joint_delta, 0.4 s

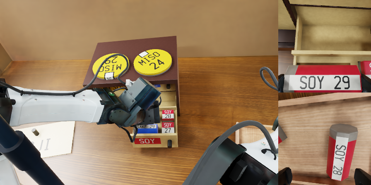R joints -40 74 46 -50 -8 62, 200 -389 85, 22 -3 -97, -95 20 -22, 62. L joints -48 107 71 -24 -30 -45, 358 -27 101, 66 -1 -75, 9 -99 9, 75. Camera -116 -201 700, 66 24 -71, 18 -97 -16

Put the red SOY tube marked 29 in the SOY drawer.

R494536506498503506499 L500500500500500500459
